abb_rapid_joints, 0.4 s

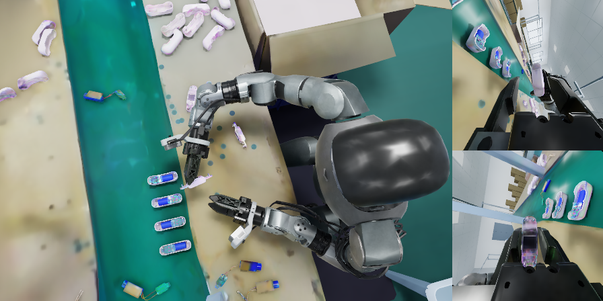R joints -55 -37 17 39 84 61 41, 344 -53 125, 35 93 -15, 20 -23 -95, 25. L joints -8 20 -35 -19 -83 -13 5, 293 9 115, 90 -44 2, -14 -25 96, 48. Camera 266 48 864, -3 -21 -98, -99 16 0
T_ROB_R: MoveAbsJ [-55.1,-36.5,16.6,38.7,84.3,60.9,41.1], vmax, fine, tool0;
T_ROB_R: g_MoveTo 24.9;
T_ROB_L: MoveAbsJ [-7.7,19.7,-35.3,-18.6,-82.7,-13.3,4.7], vmax, fine, tool0;
T_ROB_L: g_MoveTo 48.5;

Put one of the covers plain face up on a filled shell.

T_ROB_R: MoveAbsJ [-58.1,-32.7,19.2,45.8,81.5,58.6,51.8], vmax, fine, tool0;
T_ROB_R: g_MoveTo 0.0;
T_ROB_L: MoveAbsJ [-4.2,16.5,-36.8,-16.3,-85.5,-15.1,-6.1], vmax, fine, tool0;
T_ROB_L: g_MoveTo 49.5;
